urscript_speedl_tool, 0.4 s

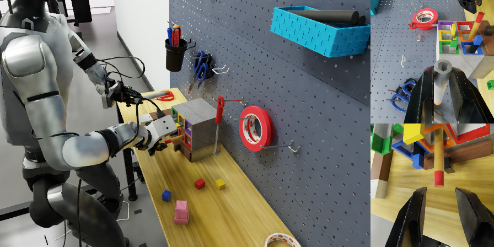R -67 528 711, 43 61 66, 43 51 -75, 31. L -147 455 844, 83 0 -56, -1 100 -2, 15. Camera 605, 0 55 84, 100 0 0

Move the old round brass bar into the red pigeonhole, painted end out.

speedl(in_tool([0.000, 0.003, 0.026, -0.01, 0.00, -0.01]), a=5) # right
rq_move(156) # right
speedl(in_tool([0.000, 0.000, 0.000, 0.00, 0.00, 0.00]), a=5) # left
rq_move(255) # left
